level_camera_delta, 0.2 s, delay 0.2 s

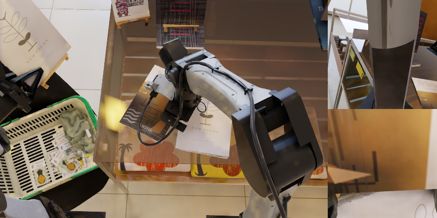R 61 757 301, -2 100 3, 49 -2 87, 98. L -299 627 347, 56 10 82, 79 -38 -49, 12. Camera 792, 1 93 37, 100 -1 0

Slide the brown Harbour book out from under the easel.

R463501503497504497500 L500500500500500500493
